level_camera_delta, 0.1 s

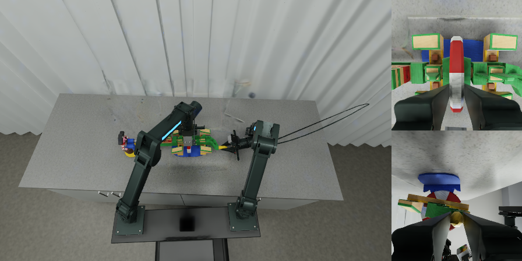R 143 1037 433, -91 42 -3, 3 -1 -100, 18. L -47 973 482, 0 100 0, 100 0 2, 20. Camera 1137, -1 89 46, 100 1 0

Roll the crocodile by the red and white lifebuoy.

R501511502501500499484 L500500500500500500484
